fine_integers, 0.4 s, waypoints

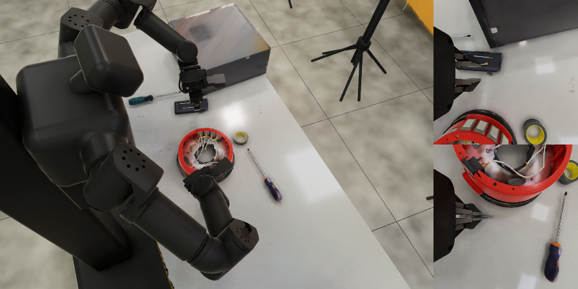R 249 -113 19, 19 5 -98, 26 -96 0, 7. L 352 285 70, 5 9 -99, -19 -98 -10, 29. Camera 81 -566 1189, 21 48 -85, 92 -39 0
24917,-11347,1933,-30705,-4108,-2987,723,35174,28455,6956,-30319,2961,-582,2927

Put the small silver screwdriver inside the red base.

24795,-10774,5770,-30642,-4593,-2900,0,41362,16339,7203,-30924,1559,-2444,6646
